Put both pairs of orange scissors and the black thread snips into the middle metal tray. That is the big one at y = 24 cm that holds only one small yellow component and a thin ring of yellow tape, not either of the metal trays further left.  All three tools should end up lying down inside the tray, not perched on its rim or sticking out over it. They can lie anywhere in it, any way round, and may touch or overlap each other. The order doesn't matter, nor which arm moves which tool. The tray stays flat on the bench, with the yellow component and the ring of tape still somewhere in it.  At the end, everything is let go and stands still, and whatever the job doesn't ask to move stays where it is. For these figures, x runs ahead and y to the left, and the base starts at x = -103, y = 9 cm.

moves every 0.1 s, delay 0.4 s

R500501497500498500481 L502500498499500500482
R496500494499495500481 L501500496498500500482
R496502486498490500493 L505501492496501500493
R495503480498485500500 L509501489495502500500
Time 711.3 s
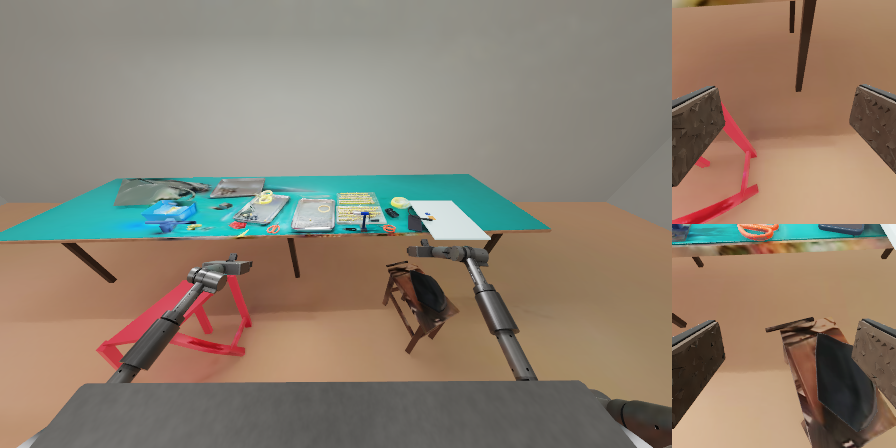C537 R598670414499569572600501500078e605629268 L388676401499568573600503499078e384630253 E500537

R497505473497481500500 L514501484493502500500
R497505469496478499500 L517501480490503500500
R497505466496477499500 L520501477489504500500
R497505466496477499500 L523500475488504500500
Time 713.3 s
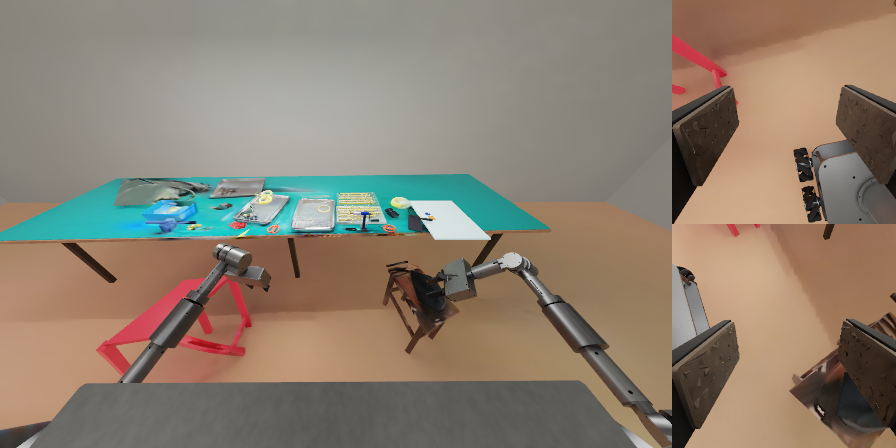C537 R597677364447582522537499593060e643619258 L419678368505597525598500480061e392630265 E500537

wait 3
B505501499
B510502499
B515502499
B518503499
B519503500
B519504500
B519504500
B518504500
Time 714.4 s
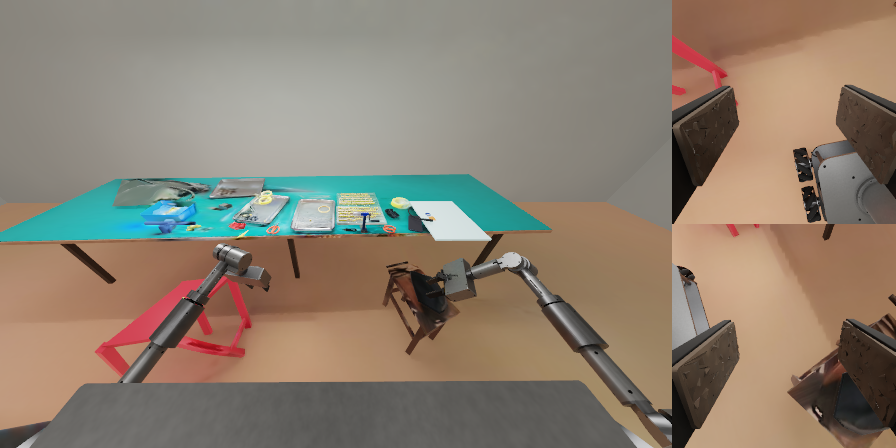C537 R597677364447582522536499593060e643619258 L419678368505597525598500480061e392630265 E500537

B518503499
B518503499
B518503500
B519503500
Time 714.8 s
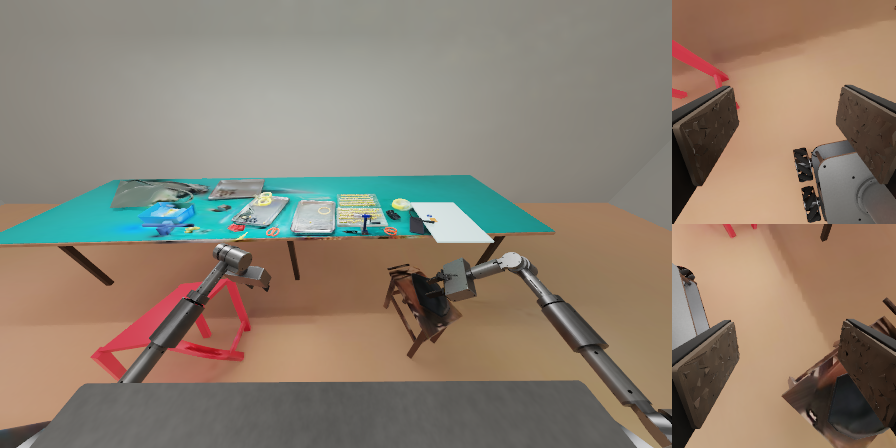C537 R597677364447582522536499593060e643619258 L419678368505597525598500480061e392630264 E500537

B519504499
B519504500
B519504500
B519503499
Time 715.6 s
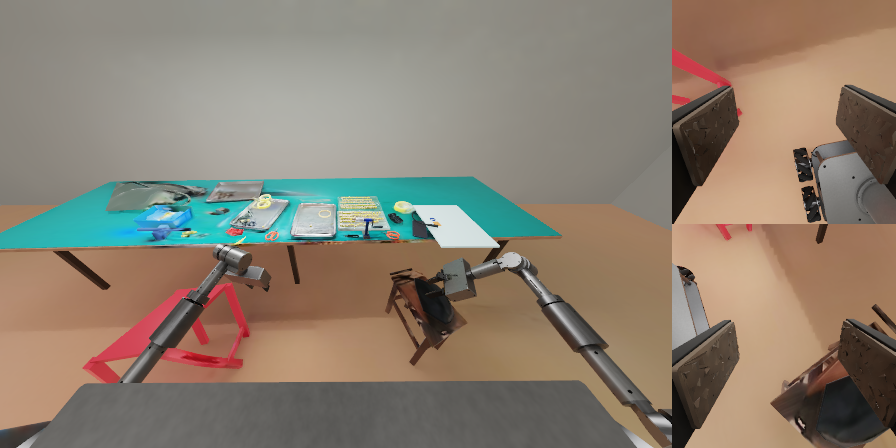C537 R597677364447582522536499593060e643619258 L419678368505597525598500480061e392630265 E500537

B519504499
B519503500
B519503500
B518503499
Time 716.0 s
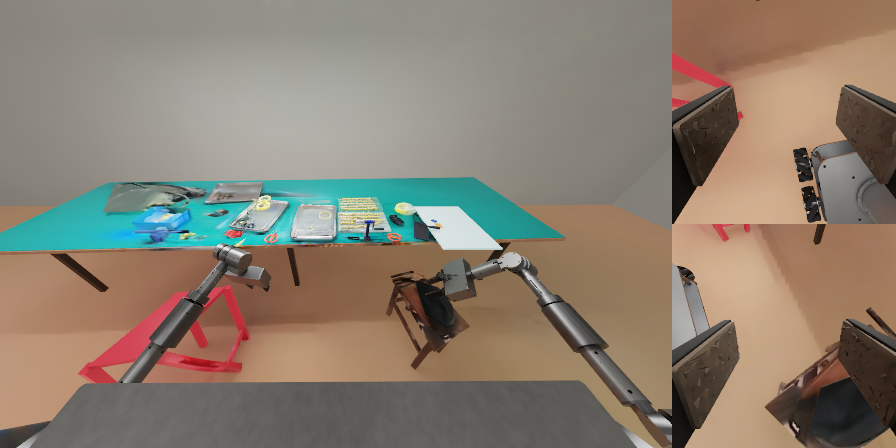C537 R597677364447582522536499593060e643619258 L419678368505597525598500480061e392630265 E500537

B518504499
B518504500
B519504500
B519503500
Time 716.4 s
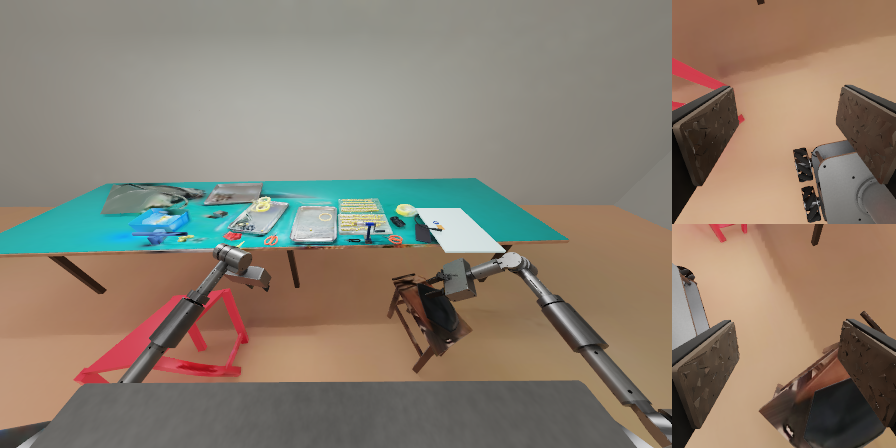C537 R597677364447582522536499593060e643619258 L419678368505597525598500480061e392630264 E500537

B519503500
B519503499
B518504499
B518504500
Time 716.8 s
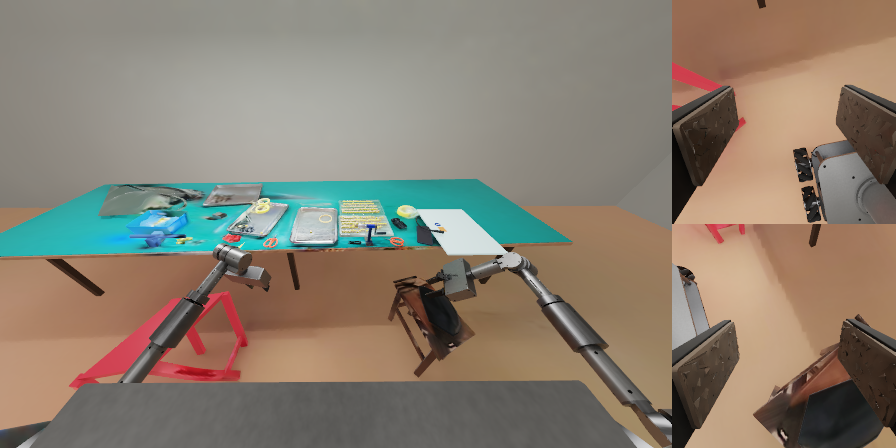C537 R597677364447582522536499593060e643619258 L419678368505597525598500480061e392630265 E500537

B518504500
B519503500
B519503499
B519503500
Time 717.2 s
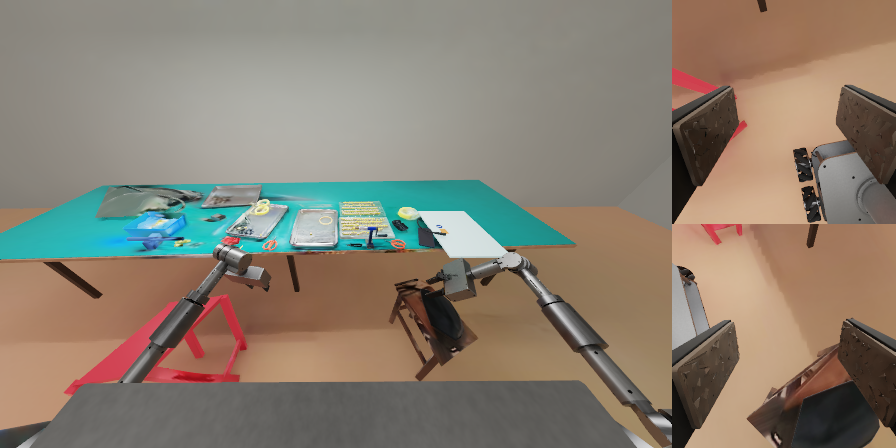C537 R597677364447582522536499593060e643619258 L419678368505597525598500480061e392630265 E500537

B519504500
B518504500
B518504500
B518503499
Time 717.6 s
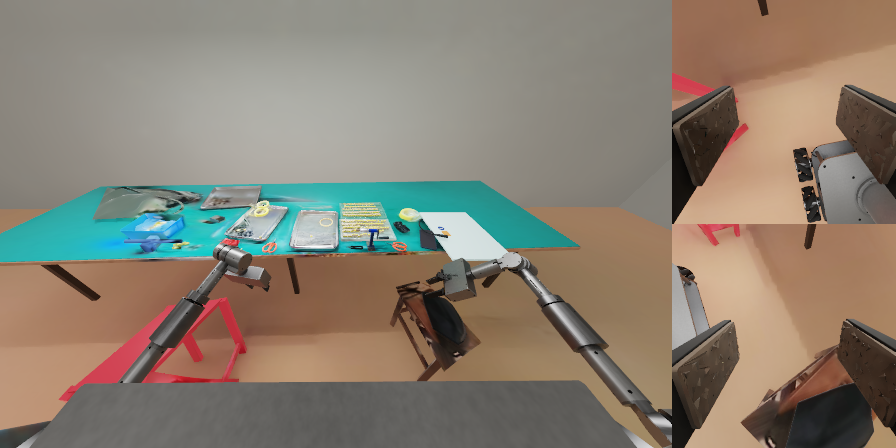C537 R597677364447582522536499593060e643619258 L419678368505597525598500480061e392630264 E500537

B519503499
B519503500
B519504500
B519504500
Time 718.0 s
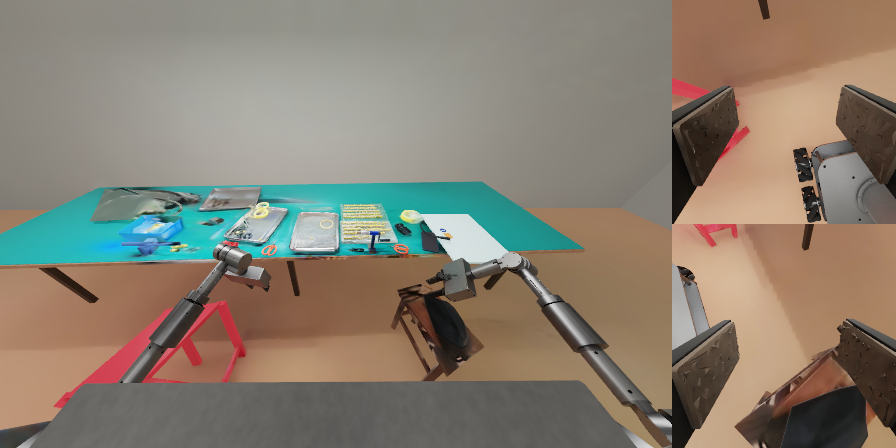C537 R597677364447582522536499593060e643619258 L419678368505597525598500480061e392630265 E500537

B518504500
B518503500
B518503499
B519503499
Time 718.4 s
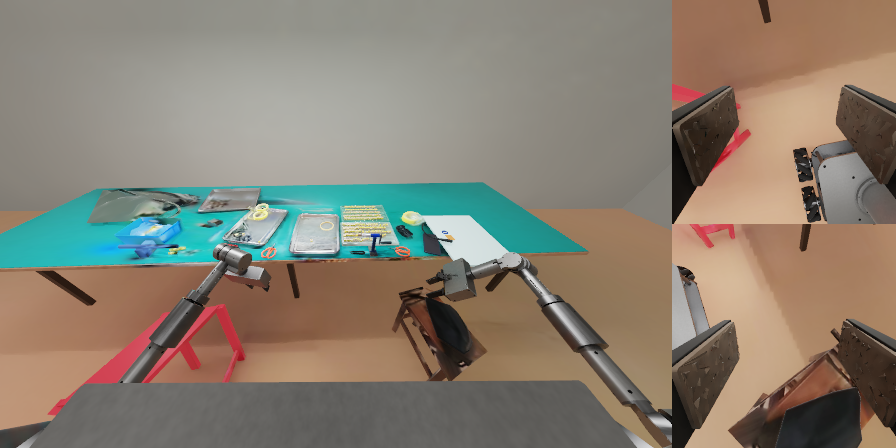C537 R597677364447582522536499593060e643619258 L419678368505597525598500480061e392630265 E500537

B519503500
B519504500
B519504499
B518504499
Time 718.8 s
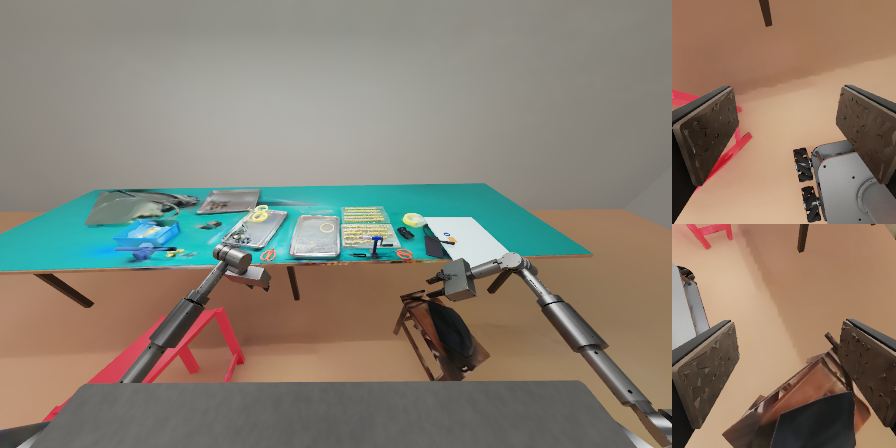C537 R597677364447582522536499593060e643619258 L419678368505597525598500480061e392630265 E500537

B518504500
B518503500
B519503500
B519503499
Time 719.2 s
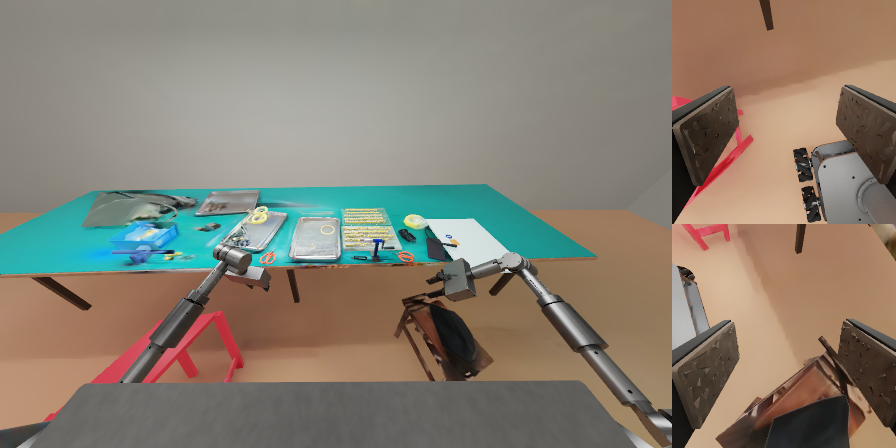C537 R597677364447582522536499593060e643619258 L419678368505597525598500480061e392630264 E500537

B519503499
B519504500
B518504500
B518504499
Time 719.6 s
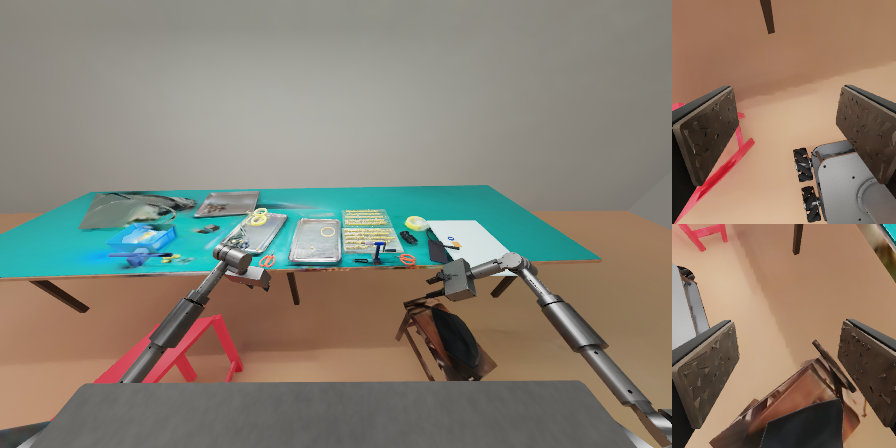C537 R597677364447582522536499593060e643619258 L419678368505597525598500480061e392630265 E500537

B518504499
B519503500
B519503500
B519503500
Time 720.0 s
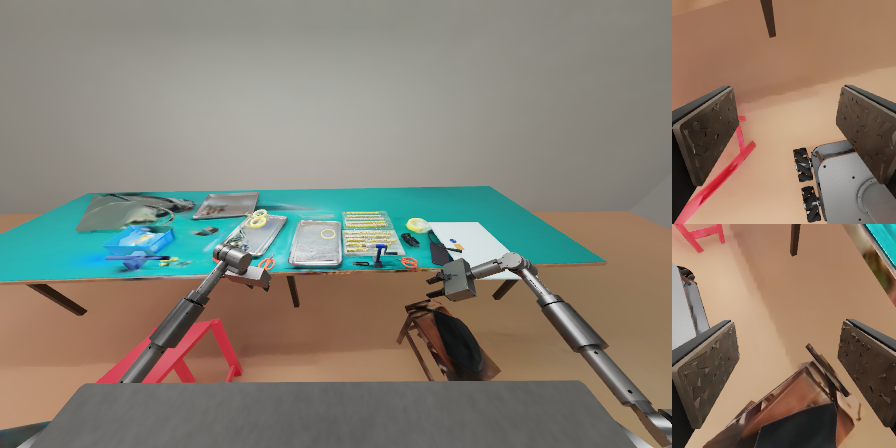C537 R597677364447582522536499593060e643619258 L419678368505597525598500480061e392630265 E500537

B519503500
B518504499
B518504499
B518504500
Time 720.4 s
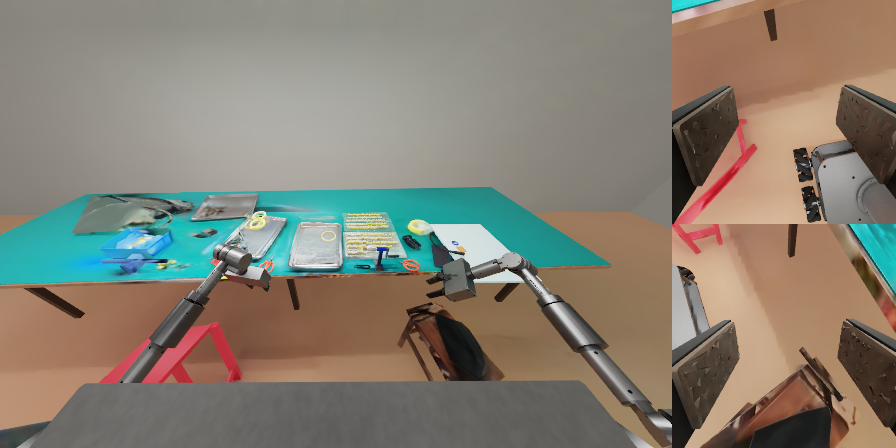C537 R597677364447582522536499593060e643619258 L419678368505597525598500480061e392630264 E500537

B519503500
B519503500
B519503500
B519504499
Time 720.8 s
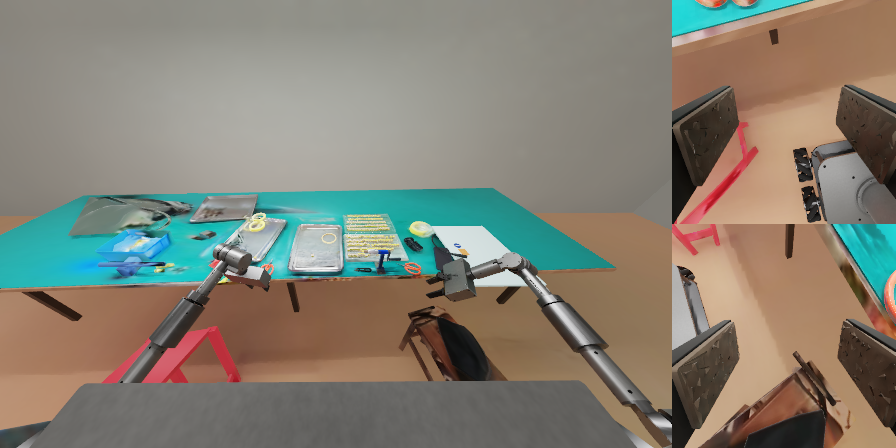C537 R597677364447582522536499593060e643619258 L419678368505597525598500480061e392630265 E500537

B518504499
B518504500
B518503500
B519503499
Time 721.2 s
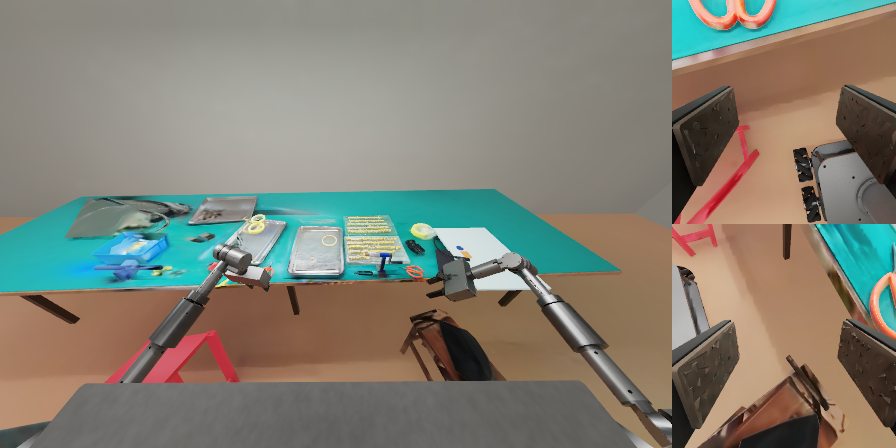C537 R597677364447582522536499593060e643619258 L419678368505597525598500480061e392630264 E500537

B519503500
B519504500
B519504499
B518504499
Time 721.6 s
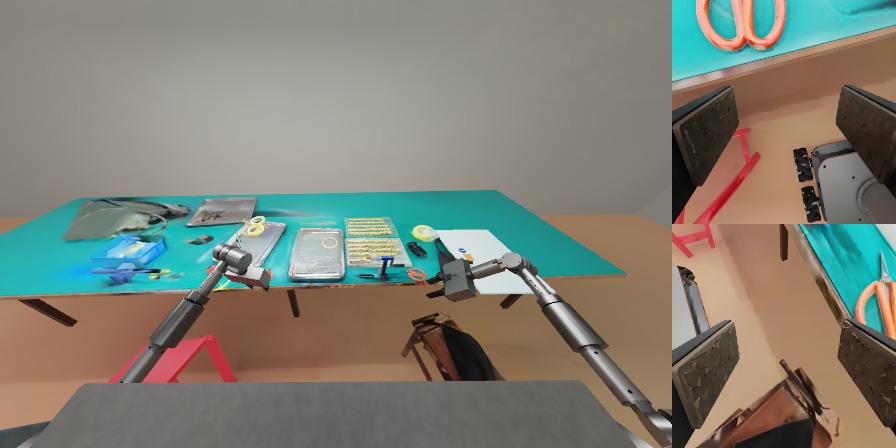C537 R597677364447582522536499593060e643619258 L419678368505597525598500480061e392630265 E500537

B518503500
B518503500
B519503500
B519504499
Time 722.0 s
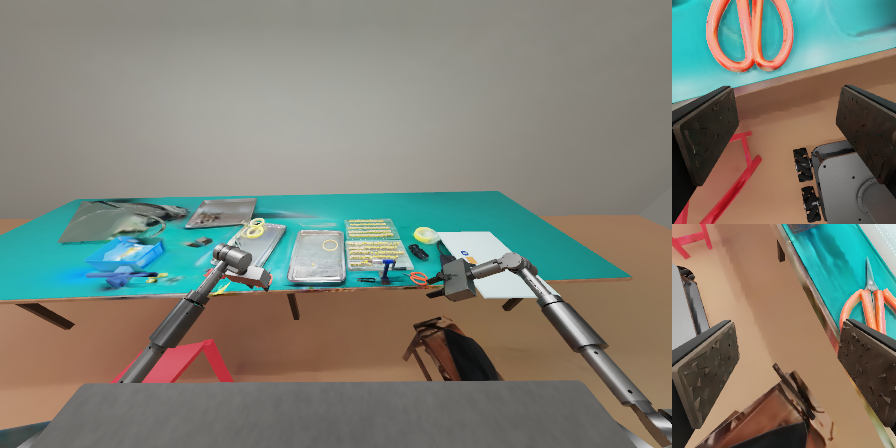C537 R597677364447582522536499593060e643619258 L419678368505597525598500480061e392630265 E500537

B519504499
B519504500
B518503500
B518503499
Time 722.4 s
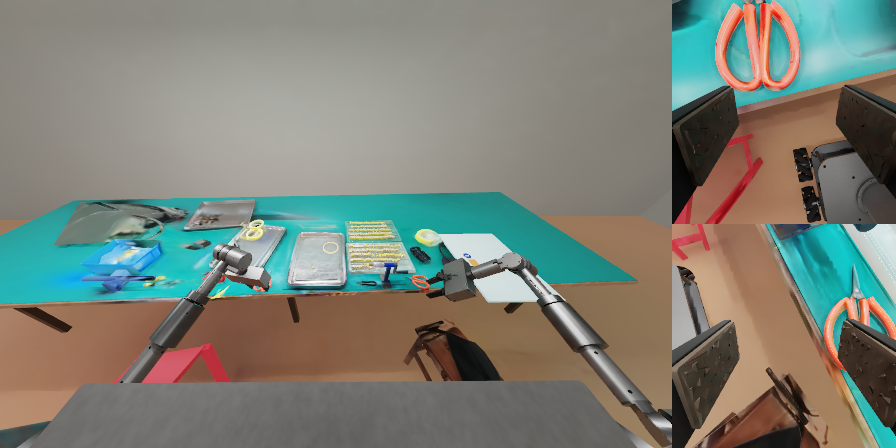C537 R597677364447582522536499593060e643619258 L419678368505597525598500480061e392630265 E500537

B518503500
B519504500
B519504500
B519504499
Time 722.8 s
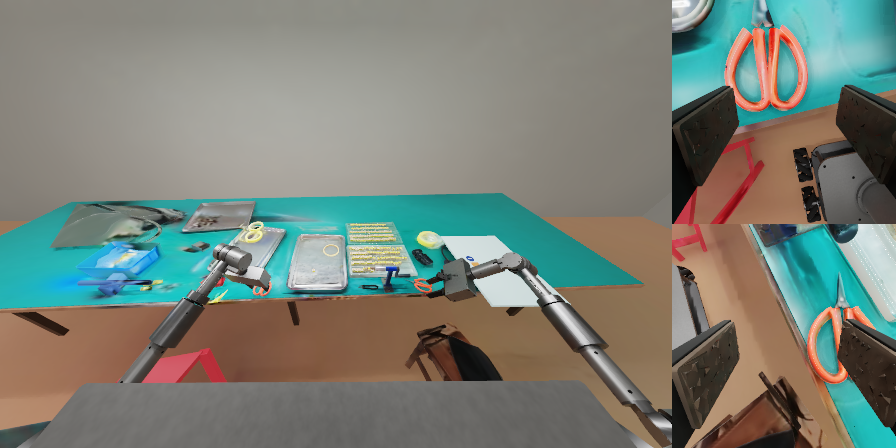C537 R597677364447582522536499593060e643619258 L419678368505597525598500480061e392630265 E500537

B519503499
B518503500
B518503500
B518504499
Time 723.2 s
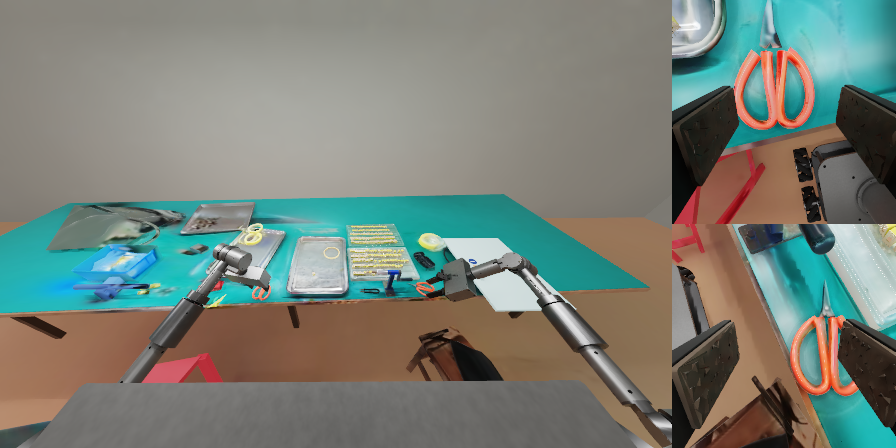C537 R597677364447582522536499593060e643619258 L419678368505597525598500480061e392630264 E500537

B519504499
B519504500
B519503500
B519503500
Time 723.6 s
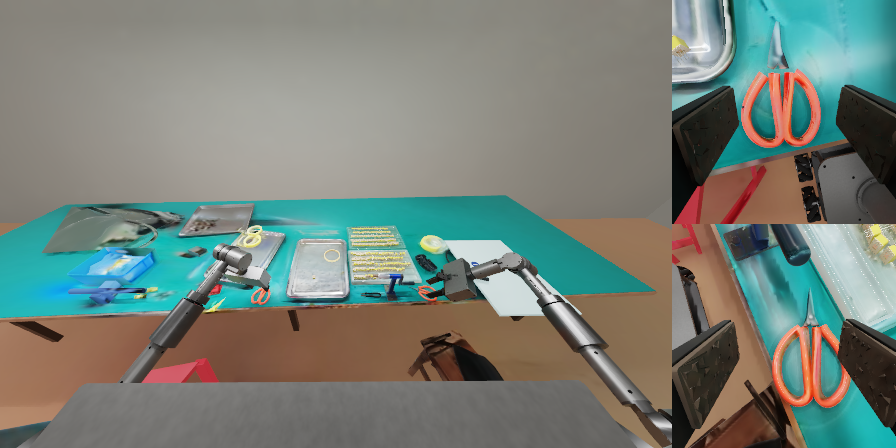C537 R597677364447582522536499593060e643619258 L419678368505597525598500480061e392630265 E500537

B518503500
B513503500
B508502500
hold
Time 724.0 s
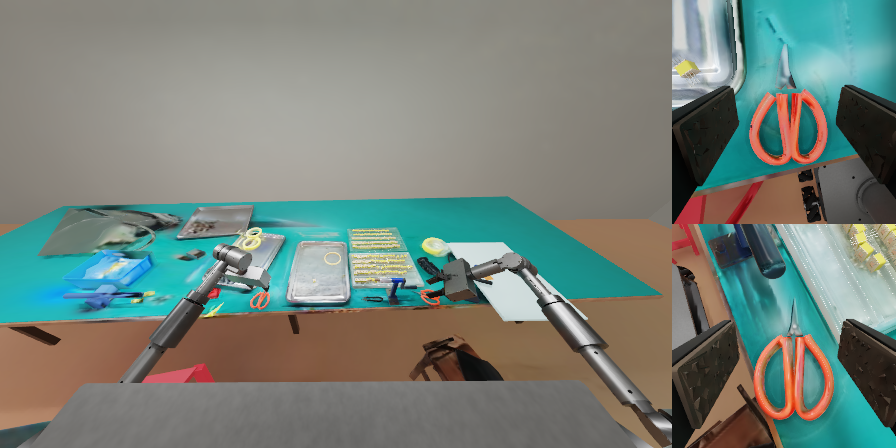C537 R597677364447582522536499593060e643619258 L419678368505597525598500480061e392630264 E500537

hold
hold
hold
R498503498500499500465 L501504501500500500471
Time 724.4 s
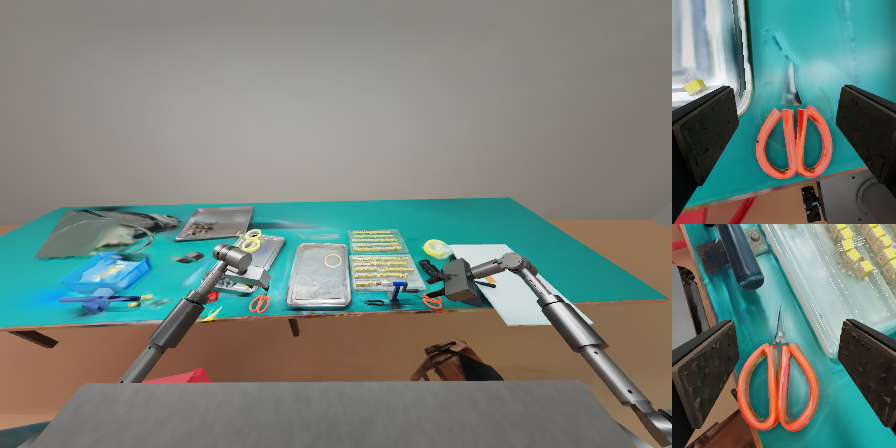C537 R597677364447582522536499593060e643619258 L419678368505597525598500480061e392630264 E500537

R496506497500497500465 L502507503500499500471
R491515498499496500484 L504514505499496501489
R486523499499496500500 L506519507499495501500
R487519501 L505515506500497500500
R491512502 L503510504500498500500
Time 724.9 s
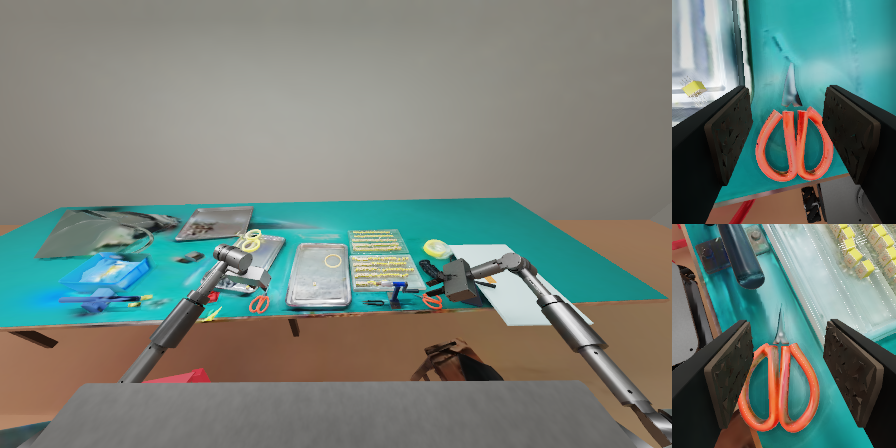C537 R596678363447582520535499594029e642620259 L420679369505597525598500481034e392630265 E500537

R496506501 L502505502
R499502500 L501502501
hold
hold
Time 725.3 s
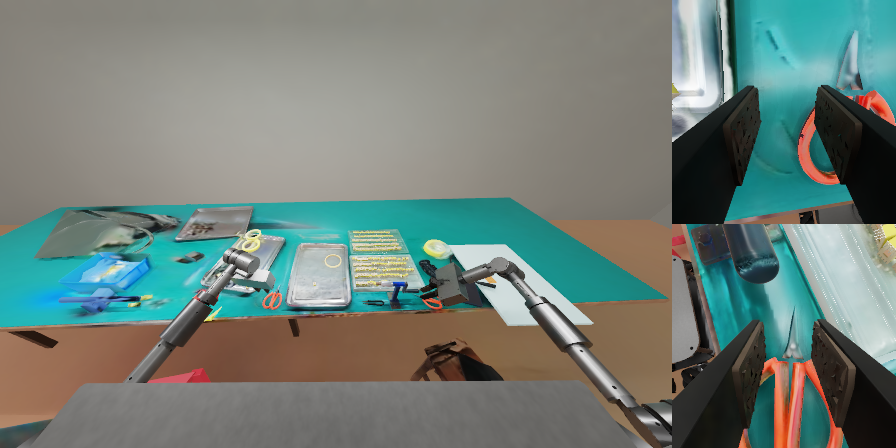C537 R592685364446582518531500595027e640621260 L421686371503597524599500486033e394630266 E500537

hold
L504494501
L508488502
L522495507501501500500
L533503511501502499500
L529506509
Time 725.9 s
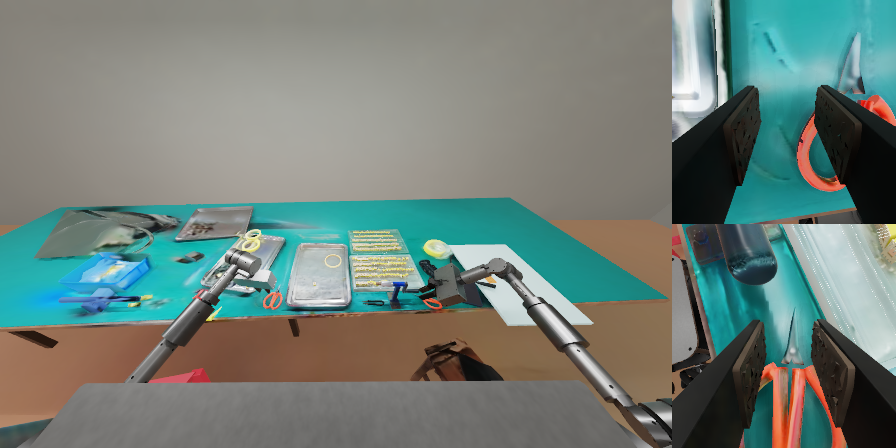C537 R591686364446582518531500595027e639621260 L422686371503597524599500487033e395630267 E500537

L520505507
L510503504
L503501501e496499503
Le495500502
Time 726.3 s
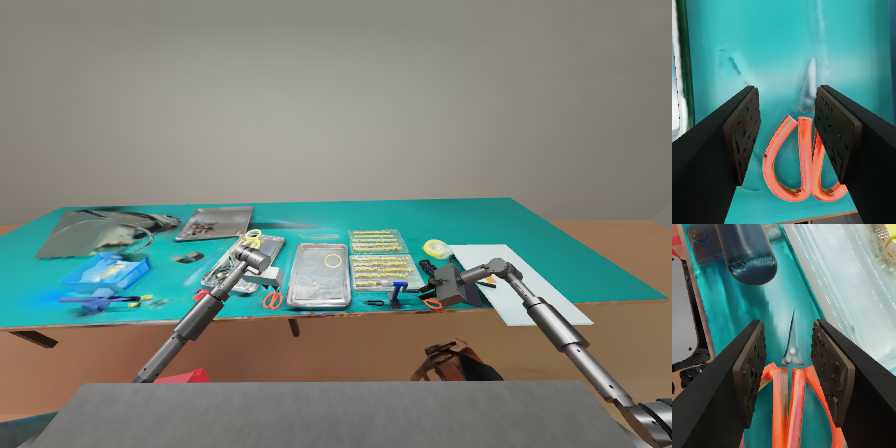C537 R591686364446582518531500595027e639621260 L432685374504597525599500485033e398629270 E500537

hold
hold
hold
R498503501 L499504500
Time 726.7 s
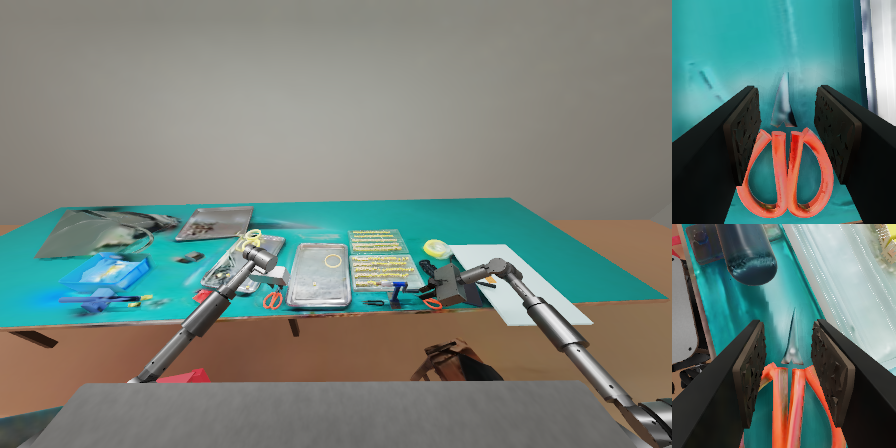C537 R591686364446582518531500595027e639621261 L435686376504597525599500485033e399629272 E500537

R497507502 L498508500
R496508502 L499510500500499500500
R496508502501500501500 L498511500
R496507502 L499509500500499501500
R496506501 L500508500
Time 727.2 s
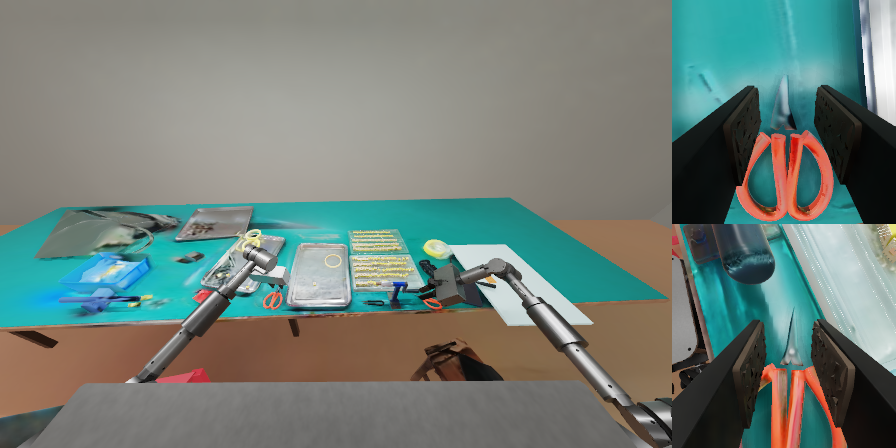C537 R591687364446582518531500595027e639621261 L435686376504597525599500485033e399629272 E500537

R498503501500500500473 L500505499500499500467
R499501500500500500473 L500502499500500499467e495500501
R500500500500500500489 L500500500500500500484e494499502
R500500500500500500490 L499500500500500500485
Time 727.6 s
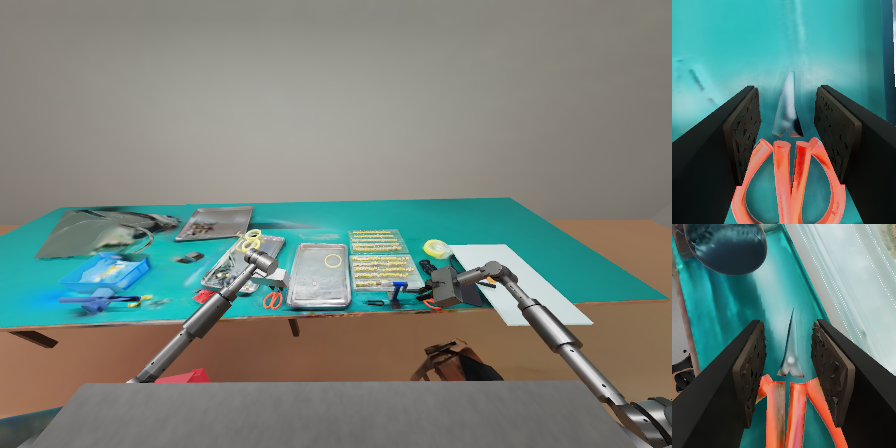C537 R589690365445582519531499595027e637622261 L434691376503597525599501486033e399629272 E500537

R500500500500500500490 L500500500500500500485
R504495502 L500494500
R508489504 L500488500
R514477506 L500476500
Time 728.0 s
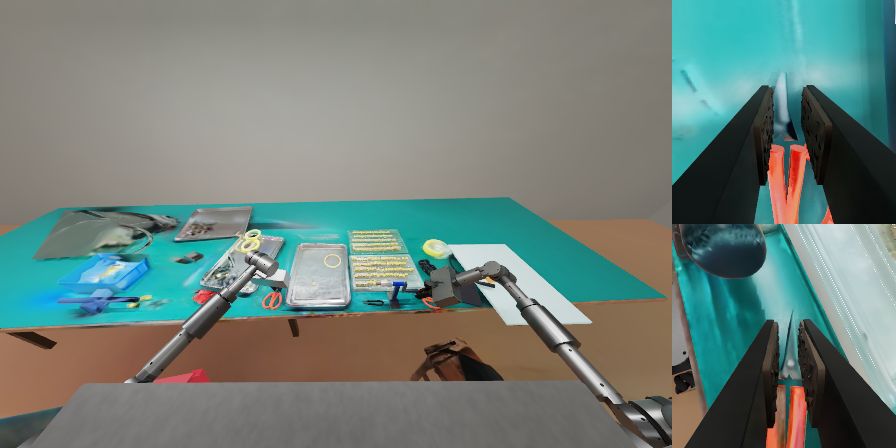C537 R589690365445581519531500595011e637622261 L434691376503597526599500487016e398629272 E500537

R519466510 L500467500
R514471508 L500472501
R509481505 L500482500
R504491502 L500491500
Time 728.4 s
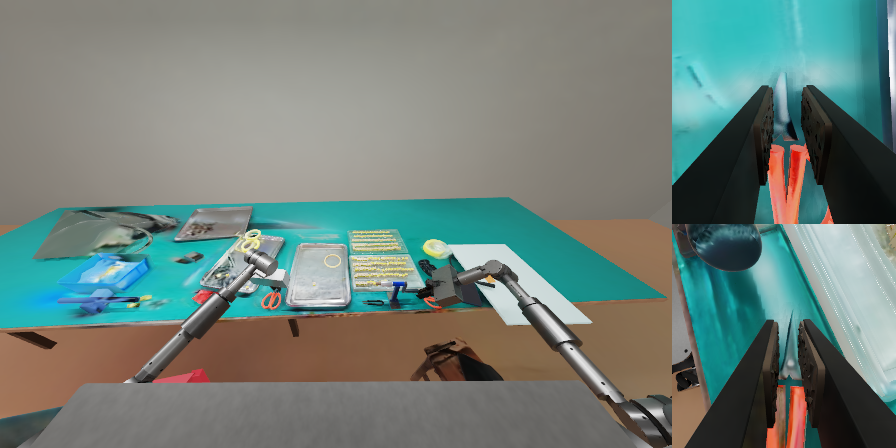C537 R592687366445582518531501595011e639621262 L434687375503597525599501487016e398628272 E500537

R501497501 L500498500
hold
hold
R496499503500501500490 L505500505
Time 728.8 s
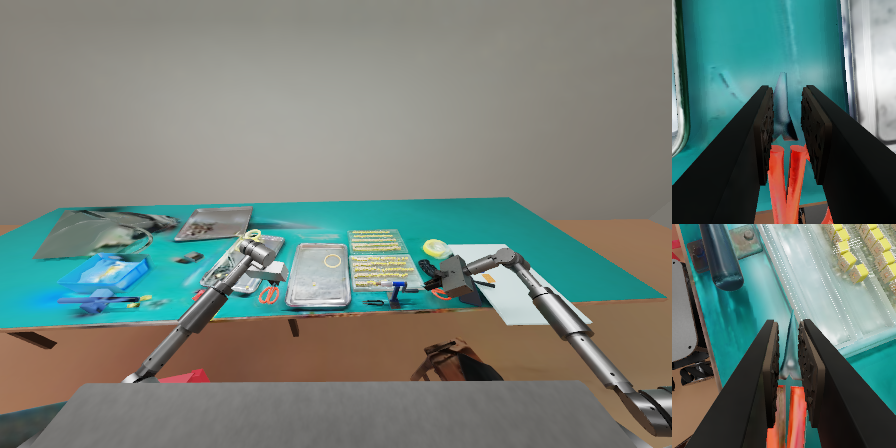C537 R596678368445582518531500595011e642619265 L434678375503597525599500487016e398628274 E500537

R493497506500502500490 L510500509
R484494514500503499490 L522498520
R476492520500505499490 L531498528501501500490
R466488528500507500490 L542496538503501500490
R461487532500508500490 L548496544
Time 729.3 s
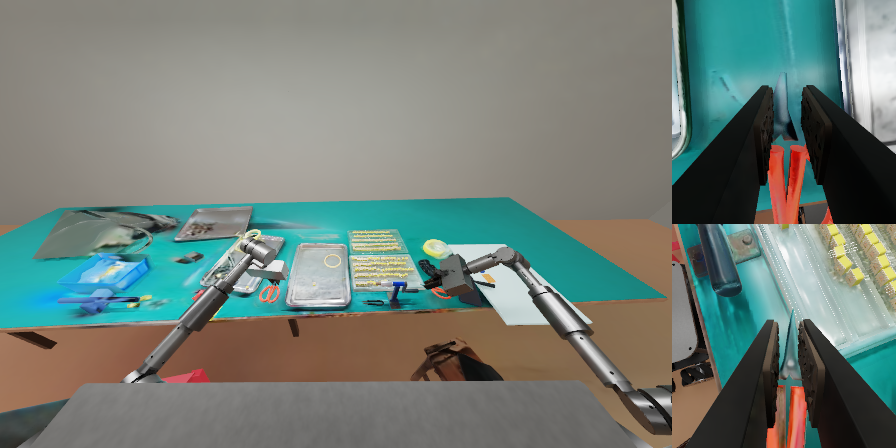C537 R595677369445582519533500594011e641619267 L435678377503597525599501487016e400627278 E500537

R456486532501508500490 L550494545503501499490
R454488530500509499490 L548494544503501499490
R451490524500510499490 L538501535
R449491520501510500490 L530506528
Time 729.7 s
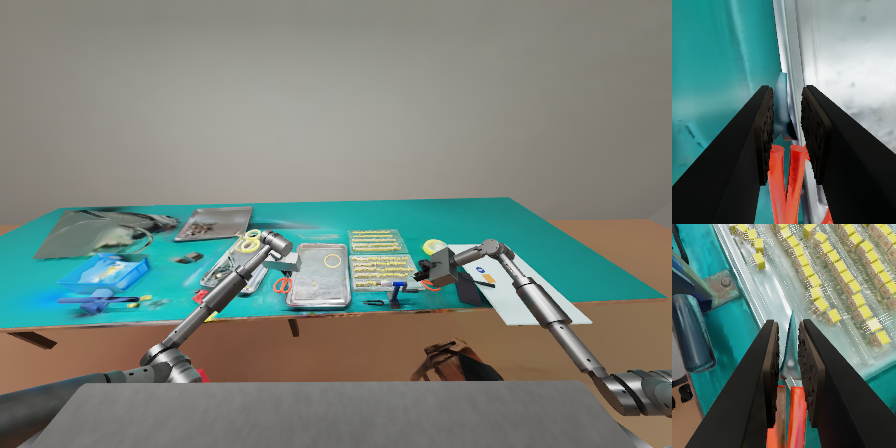C537 R583672380448582524543501590011e634620274 L451678391502596526599501487016e407621290 E500537

R447495513501510500490 L517516516
R447497509500511500490 L509522508
R446499504500511500490 L504518503
R446501500500511500490 L501513501
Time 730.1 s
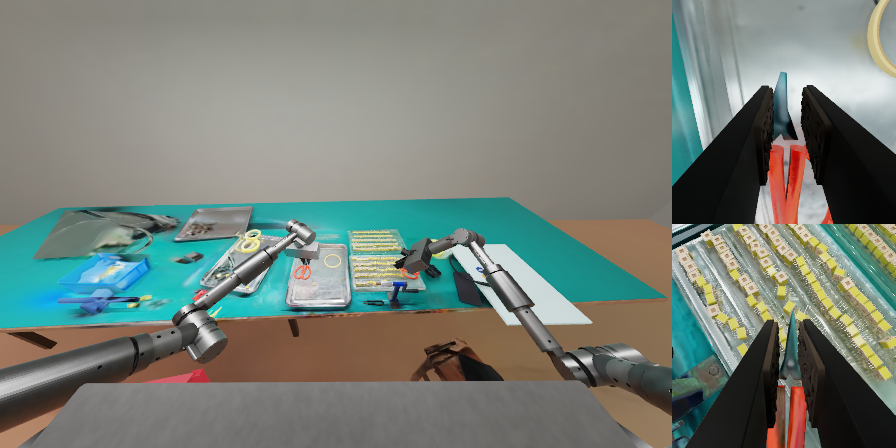C537 R563668391453583531556500583010e623622282 L467679406503596529599501486016e417611303 E500537

R446503497500511500490 L500507501501500500514e495500501
R446503496501512500490 L500504500501500500512e494500501
R446504495501512500490 L500501500500500500505
R446505495500511500490
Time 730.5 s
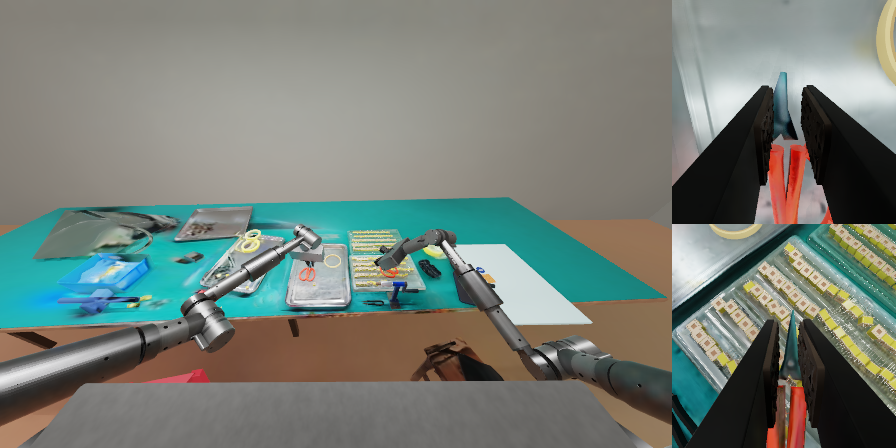C537 R541669393460583538570501572010e608624283 L469687408503596529599501486016e420608307 E500537

R446507495500511500490 L500493501
R447509494501511500490 L500486500
R448511492501510500490 L498472497501501500500
R449511492501510500490 L496460494501502500500
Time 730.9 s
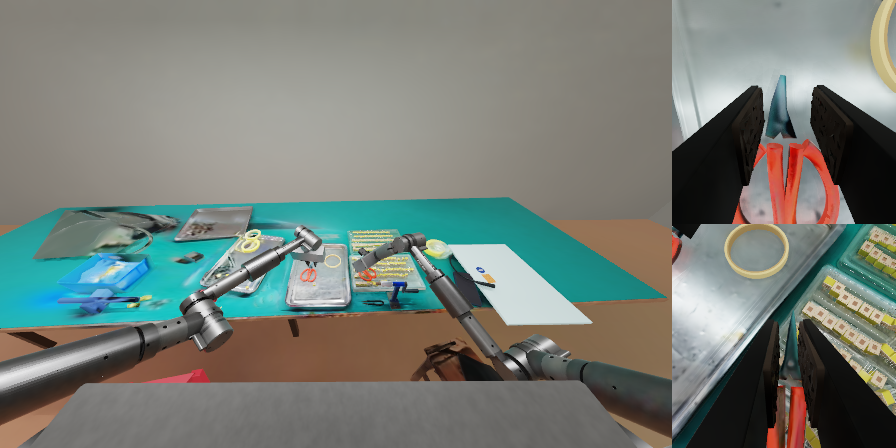C537 R519670392468583546582501557010e592625282 L470687408504595530599500486028e419608307 E500537

R459517494501508500490 L489466483502505499500
R469523495501506500490 L483477472504508499500
R483524497500504500490 L474493458504510499500
R492522499e498497507 L470501450505512499500
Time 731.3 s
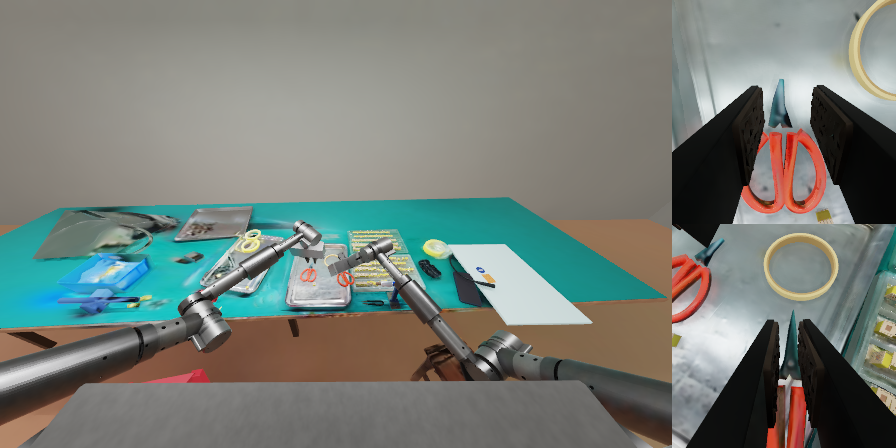C537 R498675389476582551591500542010e577623282 L470675407505595530599500484028e416611304 E500537

R497516500e504499507 L468504446505513498500
R500510501 L469504446505513498500
R500506500500500500514 L468504446505513498500
R500504500500500500512 L469504446505513497500e456509437
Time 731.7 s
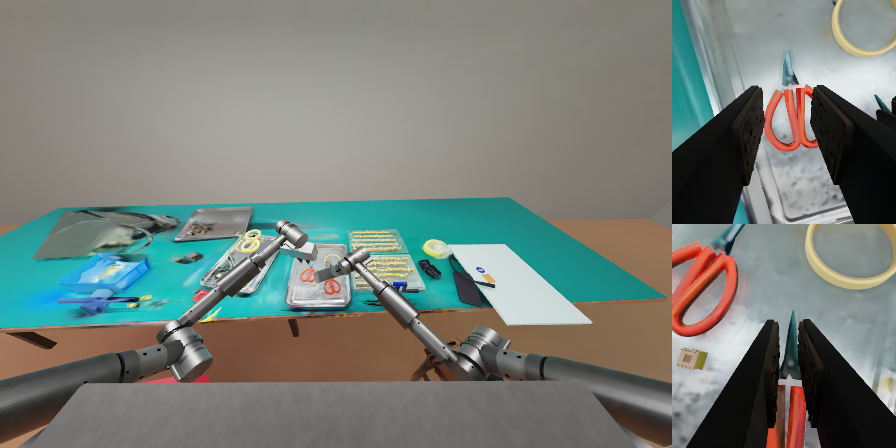C537 R489686387479582552593501537010e569620282 L462668392512592536595500469028e405621289 E500537

R500502500500500500505 L472504452504511497500
L474504458503510498500
Re505500506 L483503471502507499500
Re505500506 L489502482501504499500
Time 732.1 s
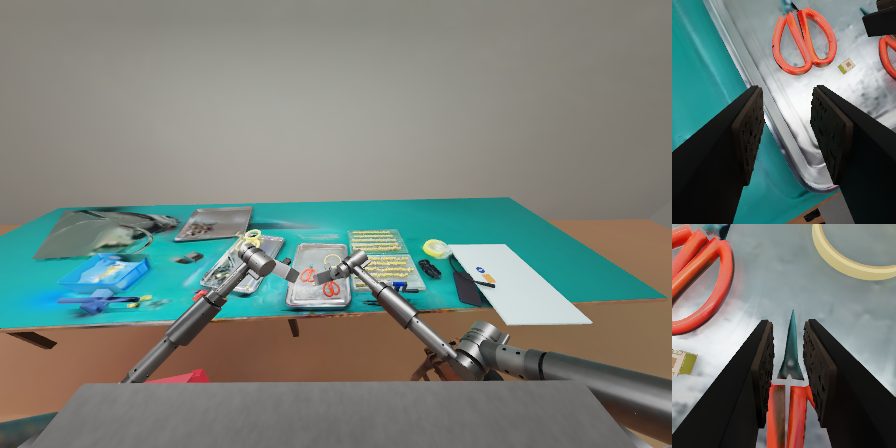C537 R488688388479582553593500537023e570620284 L449668371523588541587501450028e389629265 E500537

L496501491
L498501497
hold
hold
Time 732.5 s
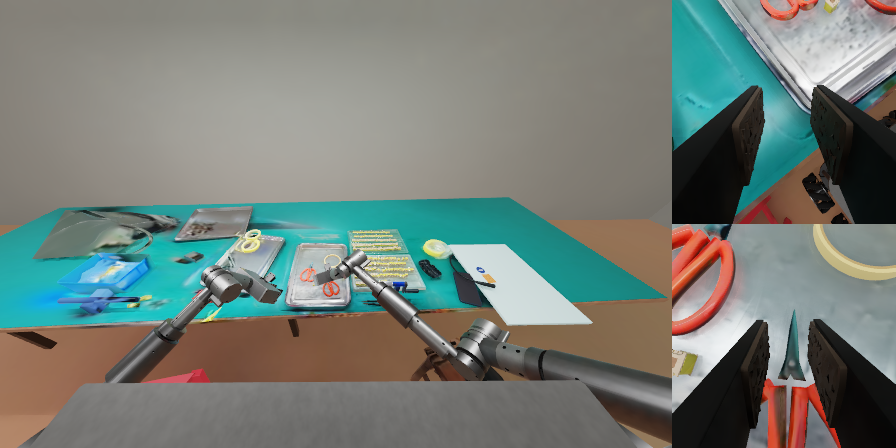C537 R488688388478582553593501537022e571620284 L442669358530586541580501440028e378629249 E500537

hold
hold
hold
R500494500 L505501500500501500516
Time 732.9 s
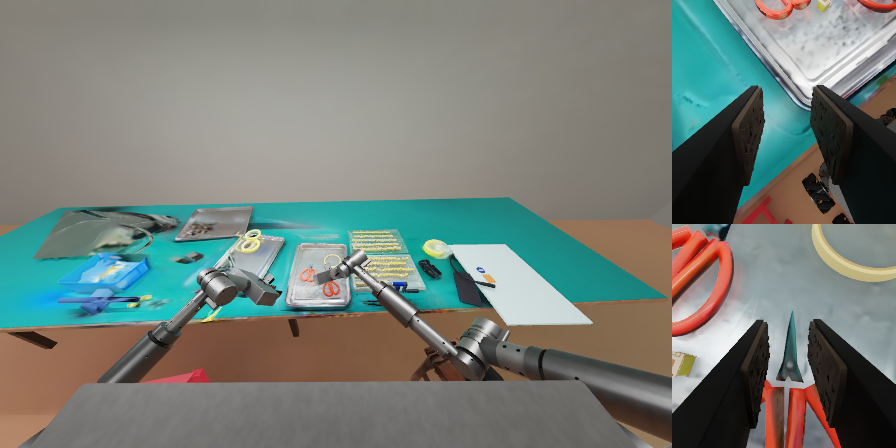C537 R488688388478582553593500537022e571620285 L442668357530586541580500440028e377628248 E500537

R500488500 L511501500501502499516
R504477495 L524502499502506498505
R507468491 L535503499503509497500
R517475478500502499500 L546504499504511496500
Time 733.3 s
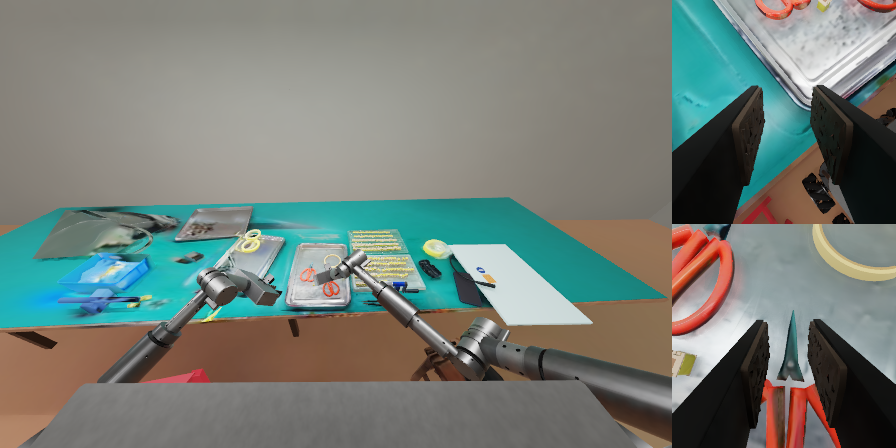C537 R488688388479582553593500537022e571620285 L442669357530586541580500440039e378628248 E500537

R526484467499503499500 L554505498504513496500
R535491457498504499500e528519465 L557504498504514496500
R541493453498504500500e532518459 L556504499504513495500
R547496454499504499500 L556504499504513494500
